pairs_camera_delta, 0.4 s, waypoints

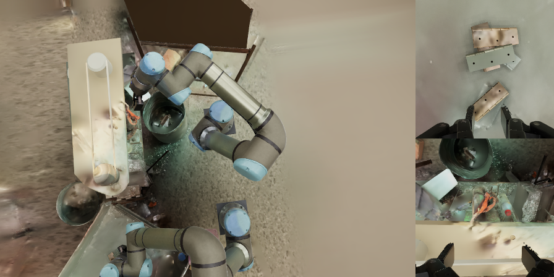R -314 -171 1214, -45 24 86, 14 97 -20, 88. L -381 579 1451, 1 13 99, -49 -86 12, 37. Camera 2060, 0 -16 -99

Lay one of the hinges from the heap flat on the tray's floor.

L: position x=-2 y=+0 z=+11 rotation rx=-1.1 ry=+5.5 rz=+43.1 grip=+1
